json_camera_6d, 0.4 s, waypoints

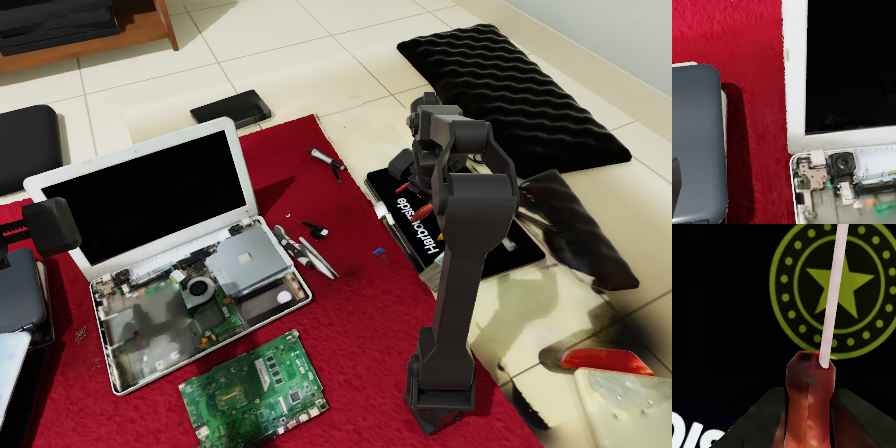R 201 -45 885, 24 47 85, 66 56 -49, 13. L -412 19 540, -31 -10 94, 91 -31 27, 86. Camera 707, 0 -64 -77
{"right": {"position": [0.201, -0.045, 0.885], "rotation": [0.710, -0.682, 0.175, 0.663, 0.564, -0.492], "gripper": 0.013}, "left": {"position": [-0.412, 0.019, 0.540], "rotation": [-0.262, -0.946, -0.191, 0.914, -0.307, 0.267], "gripper": 0.086}}

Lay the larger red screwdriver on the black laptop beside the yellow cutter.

{"right": {"position": [0.202, -0.041, 0.888], "rotation": [0.708, -0.683, 0.178, 0.664, 0.560, -0.495], "gripper": 0.007}, "left": {"position": [-0.412, 0.019, 0.540], "rotation": [-0.262, -0.946, -0.191, 0.914, -0.307, 0.267], "gripper": 0.086}}
